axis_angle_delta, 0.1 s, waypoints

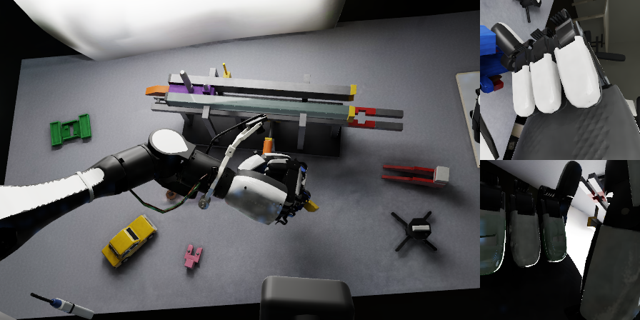R 379 -293 168, -22 57 -79, -97 -9 20, 30, tips 48 101 69, 50 47 74, 23 76 8, 36 74 -7, 49 74 -22. L 333 18 148, 32 -39 -87, -66 -74 9, 20, tips 27 -102 63, 26 -55 65, 13 -81 2, 28 -79 -10, 44 -78 -23. Camera 142 22 852, 28 12 -95, 7 -99 -11

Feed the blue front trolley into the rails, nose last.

right position: -0.4 5.3 0.8; rotation: 0.66 -0.27 0.70 6.1; gripper: 3.5; thumb: 0.0 -0.1 0.0; index: 0.0 0.2 -0.1
left position: -0.1 -2.0 1.4; rotation: -0.51 -0.58 -0.64 8.5; gripper: 0.0; thumb: 0.0 0.0 0.0; index: 0.0 0.1 0.0; ring: 0.0 0.0 0.0
